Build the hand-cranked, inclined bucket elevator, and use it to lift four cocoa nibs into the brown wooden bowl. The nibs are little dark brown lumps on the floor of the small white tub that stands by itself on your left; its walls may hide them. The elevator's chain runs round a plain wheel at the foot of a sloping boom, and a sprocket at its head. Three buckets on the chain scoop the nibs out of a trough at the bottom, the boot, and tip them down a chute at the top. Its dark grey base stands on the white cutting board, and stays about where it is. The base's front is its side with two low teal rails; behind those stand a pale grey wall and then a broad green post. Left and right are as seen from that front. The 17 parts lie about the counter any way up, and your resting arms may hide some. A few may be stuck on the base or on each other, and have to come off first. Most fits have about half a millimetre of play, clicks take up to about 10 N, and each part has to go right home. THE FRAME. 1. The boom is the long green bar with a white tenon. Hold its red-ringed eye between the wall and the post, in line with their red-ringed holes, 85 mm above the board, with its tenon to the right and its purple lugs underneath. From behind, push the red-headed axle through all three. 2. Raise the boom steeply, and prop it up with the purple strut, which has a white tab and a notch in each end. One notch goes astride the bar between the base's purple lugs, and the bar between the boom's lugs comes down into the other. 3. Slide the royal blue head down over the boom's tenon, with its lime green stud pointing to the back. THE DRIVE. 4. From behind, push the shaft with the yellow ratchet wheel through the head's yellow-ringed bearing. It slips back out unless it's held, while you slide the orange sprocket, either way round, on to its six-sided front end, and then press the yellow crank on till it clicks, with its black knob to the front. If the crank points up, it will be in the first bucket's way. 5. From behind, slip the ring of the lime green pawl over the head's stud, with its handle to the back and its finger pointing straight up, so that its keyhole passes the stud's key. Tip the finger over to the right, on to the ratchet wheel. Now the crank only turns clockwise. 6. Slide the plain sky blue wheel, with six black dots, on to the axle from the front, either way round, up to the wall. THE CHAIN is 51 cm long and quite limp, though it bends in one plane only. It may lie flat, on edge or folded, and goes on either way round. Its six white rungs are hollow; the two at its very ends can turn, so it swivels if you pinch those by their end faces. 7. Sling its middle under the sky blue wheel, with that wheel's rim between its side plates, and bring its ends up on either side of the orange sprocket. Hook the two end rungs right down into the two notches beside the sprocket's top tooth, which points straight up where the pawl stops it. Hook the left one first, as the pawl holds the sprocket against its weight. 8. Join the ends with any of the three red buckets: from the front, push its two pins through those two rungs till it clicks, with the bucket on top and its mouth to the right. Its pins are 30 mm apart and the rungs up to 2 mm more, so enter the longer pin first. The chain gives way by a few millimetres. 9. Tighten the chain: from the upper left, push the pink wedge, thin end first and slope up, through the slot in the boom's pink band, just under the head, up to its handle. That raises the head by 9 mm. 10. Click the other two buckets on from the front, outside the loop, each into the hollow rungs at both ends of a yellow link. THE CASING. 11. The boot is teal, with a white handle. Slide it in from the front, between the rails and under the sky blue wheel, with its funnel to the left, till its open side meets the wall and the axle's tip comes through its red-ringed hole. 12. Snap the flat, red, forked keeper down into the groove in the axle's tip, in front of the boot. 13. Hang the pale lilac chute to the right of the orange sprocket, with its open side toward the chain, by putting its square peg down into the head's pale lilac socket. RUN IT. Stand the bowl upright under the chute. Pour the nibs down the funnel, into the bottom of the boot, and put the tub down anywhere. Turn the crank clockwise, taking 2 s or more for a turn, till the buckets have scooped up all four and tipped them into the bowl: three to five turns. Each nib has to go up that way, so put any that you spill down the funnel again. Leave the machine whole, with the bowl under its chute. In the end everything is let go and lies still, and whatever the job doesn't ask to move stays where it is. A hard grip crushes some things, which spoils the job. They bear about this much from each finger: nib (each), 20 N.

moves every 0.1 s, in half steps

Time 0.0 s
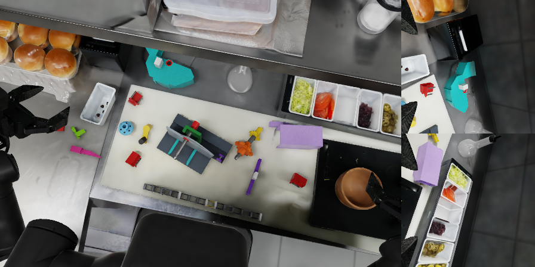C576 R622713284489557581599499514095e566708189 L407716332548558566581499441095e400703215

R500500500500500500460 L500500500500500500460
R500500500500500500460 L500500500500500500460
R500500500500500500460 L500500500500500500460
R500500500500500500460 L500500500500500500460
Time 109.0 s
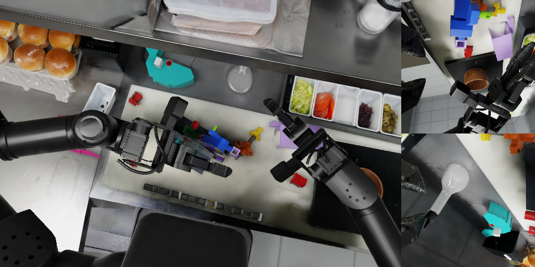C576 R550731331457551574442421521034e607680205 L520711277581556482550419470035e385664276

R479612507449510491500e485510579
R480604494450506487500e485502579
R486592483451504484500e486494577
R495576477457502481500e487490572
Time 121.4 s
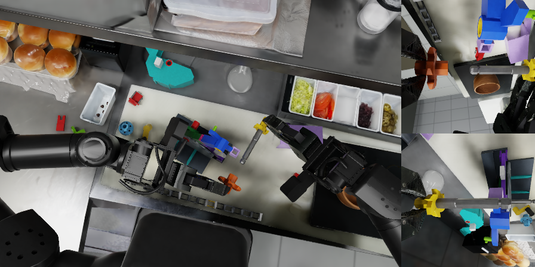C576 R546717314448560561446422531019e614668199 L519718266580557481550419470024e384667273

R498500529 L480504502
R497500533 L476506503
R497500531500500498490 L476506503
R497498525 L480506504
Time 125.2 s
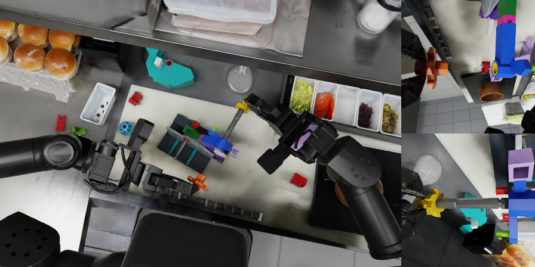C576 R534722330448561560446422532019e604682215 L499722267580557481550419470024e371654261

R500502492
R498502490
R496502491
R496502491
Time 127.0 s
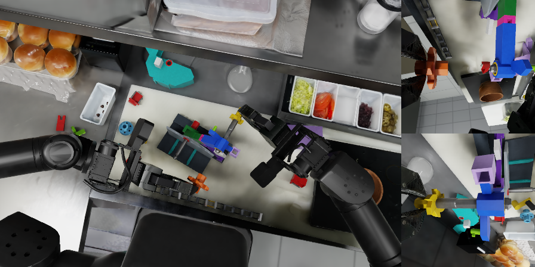C576 R530722322448561561446422532019e605683209 L499722267580557481550419470024e371654261

R495502485
R492502483
R493502485
R493502485
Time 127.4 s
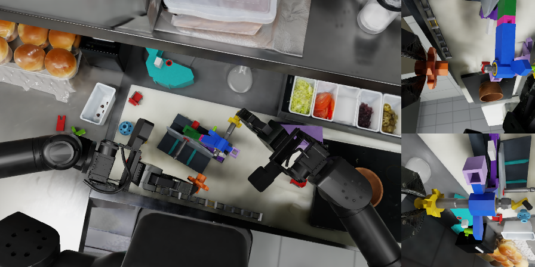C576 R528722319448561561446422532019e605682207 L499722267580557481550419470024e371654261

R493502485
R495502487
R495502489
R496502491
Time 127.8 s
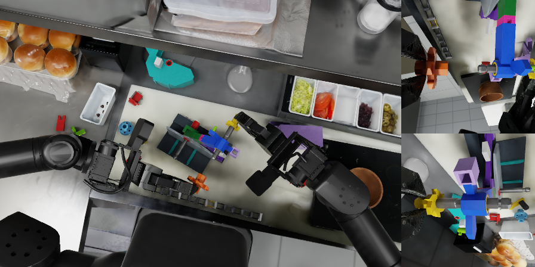C576 R527722317448561561446422532019e605682205 L499722267580557481550419470024e371654261

R496502491
R496502491
R496502491
R498502490
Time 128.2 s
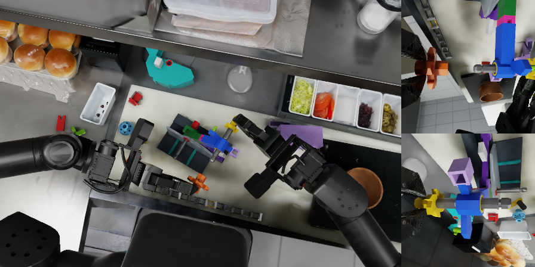C576 R526722315448561561446422532019e605682204 L499722267580557481550419470024e371654261

R498502490
R496502493
R496502491
R496502491
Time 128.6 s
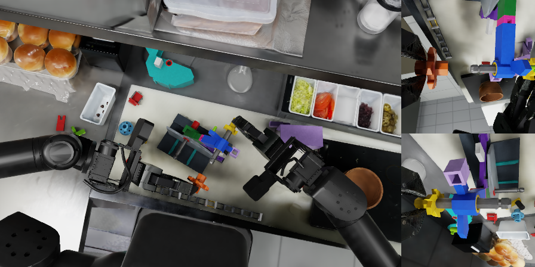C576 R526722314449560561446422532019e606682203 L499722267580557481550419470024e371654261

R495502489
R493502489
R496502493
R499502496
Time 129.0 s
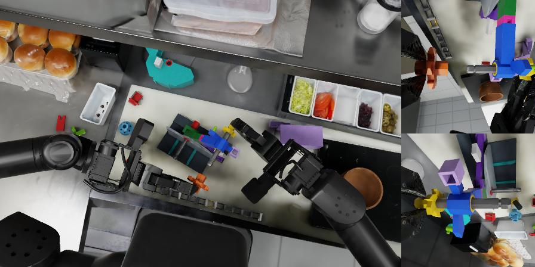C576 R525722313448561561446422532019e606682202 L499722267580557481550419470024e371654261

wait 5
R499502496
R496502493
R494502491
R493502489
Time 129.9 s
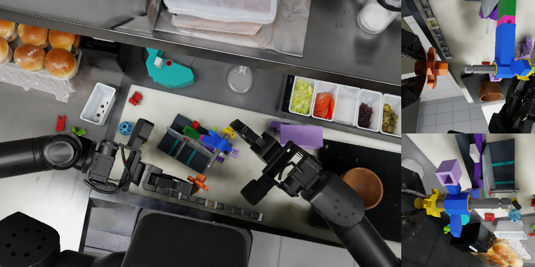C576 R524722311449560561446422532019e606682201 L499722267580557481550419470024e371654261

R496502491
R496502493
R496502493
R496502491
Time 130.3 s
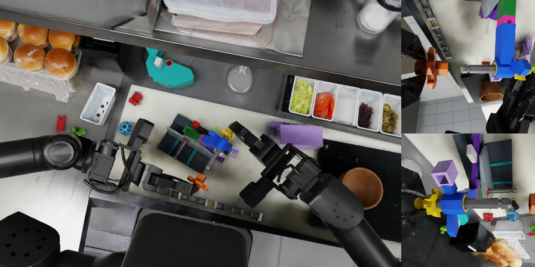C576 R523722310449560561446422532019e606682200 L499722267580557481550419470024e371654261

R495502489
R496502491
R496502493
R494502493
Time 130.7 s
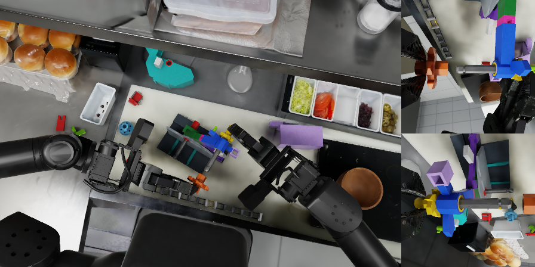C576 R523722309449560561446422531019e606682199 L499722267580557481550419470024e371654261

R494502491
R494502491
R497502495
hold
